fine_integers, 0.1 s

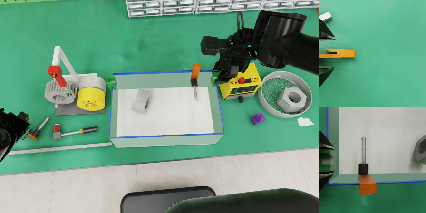R 572 -195 149, 2 27 -96, 100 -6 0, 35. L 477 546 68, 27 42 -86, 84 -54 0, 43. Camera 151 58 862, 41 -4 -91, -10 -99 0
57199,-19531,14930,-21479,-20135,-2914,3476,47653,54632,6809,-24728,-13424,-6642,4278

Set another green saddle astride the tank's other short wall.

57160,-19545,14910,-21476,-20131,-2917,5234,47655,54661,6823,-24728,-13416,-6632,4360
